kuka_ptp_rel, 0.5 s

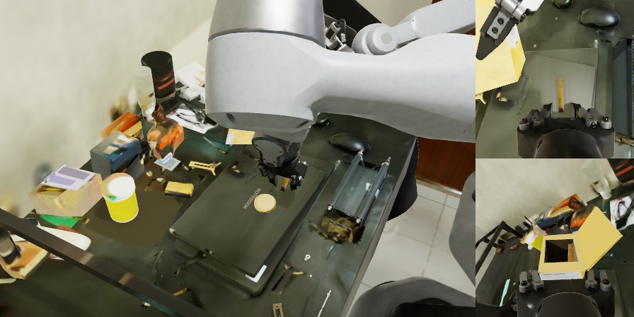R joints -32 39 -30 110 102 -10 15, 495 -14 131, 60 65 -47, 24 -71 -66, 64. L joints 140 57 -70 -106 -76 23 6, 395 45 43, 6 -37 -93, -99 -16 0, 34. Camera 159 675 771, 35 -63 -70, -87 -49 0

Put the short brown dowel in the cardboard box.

R: GRIP(23.5)
L: PTP_REL {A1 -0.04, A2 0.03, A3 0.12, A4 -0.19, A5 -0.02, A6 -0.36, A7 -0.22}
L: GRIP(0.0)
